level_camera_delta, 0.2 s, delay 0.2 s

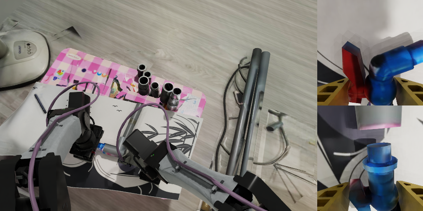R -5 803 164, -7 98 17, 30 -15 94, 52. L -206 804 219, 0 100 -1, 26 1 96, 48. Camera 828, 1 91 42, 100 -1 0

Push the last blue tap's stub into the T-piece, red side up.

R500497501500501497459 L500500500500500500456
